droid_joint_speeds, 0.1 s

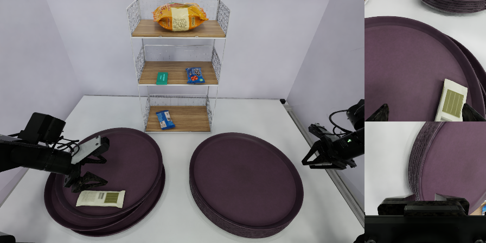R joints -15 85 58 -62 -30 -14, 258 -384 126, 13 48 -87, -1 87 49, 33. L joints -13 68 31 -24 39 46, 226 240 113, 23 -69 -69, -94 -34 3, 77. Camera -84 5 589, 75 0 -66, 1 -100 1

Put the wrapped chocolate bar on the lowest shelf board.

[0.00, -0.01, 0.07, -0.08, 0.00, 0.00, 0.64, 0.48, 0.11, 0.06, -0.53, 0.16, 1.47, 0.17]
